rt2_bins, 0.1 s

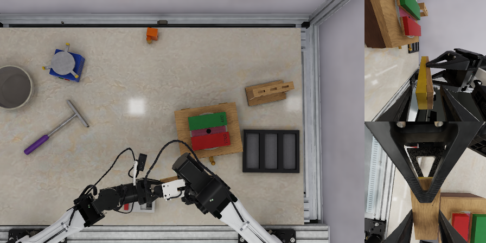R 218 -104 183, -7 36 -93, 98 18 -1, 44. L 208 -51 181, 17 -96 -21, 3 -20 98, 50. Camera 355 -94 1230, 5 -1 -100, 0 -100 1

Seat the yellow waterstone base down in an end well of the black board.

0 128 128 128 128 128 128 255 128 128 128 128 128 128 227
